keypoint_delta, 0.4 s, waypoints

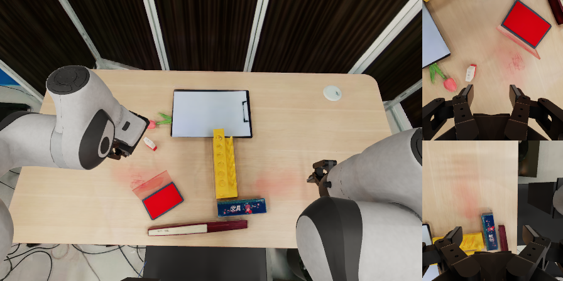R 235 563 76, -2 100 -1, -5 -1 -100, 85. L -234 669 252, 1 100 2, -42 2 -91, 52. Camera 867, 0 93 37, 100 0 0

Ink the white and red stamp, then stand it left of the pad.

L514576571483499497513502489
